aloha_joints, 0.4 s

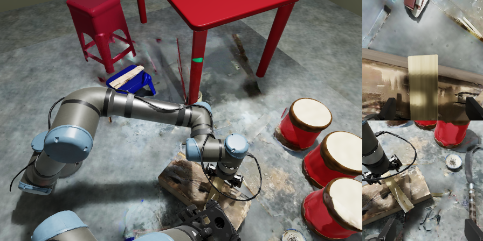R joints -72 -54 -111 -77 83 15, 378 -358 433, 51 2 -86, 2 -100 -1, 88. L joints -120 -129 -66 -76 89 -67, 572 -186 131, 0 0 -100, 60 -80 0, 88. Camera 260 -400 1034, 29 51 -81, 87 -49 0
[-2.100, -2.249, -1.152, -1.334, 1.557, -1.176, 1.00, -1.259, -0.943, -1.931, -1.344, 1.451, 0.263, 1.00]

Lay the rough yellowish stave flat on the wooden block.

[-2.104, -2.252, -1.150, -1.333, 1.557, -1.180, 0.97, -1.259, -0.943, -1.931, -1.344, 1.451, 0.263, 1.00]
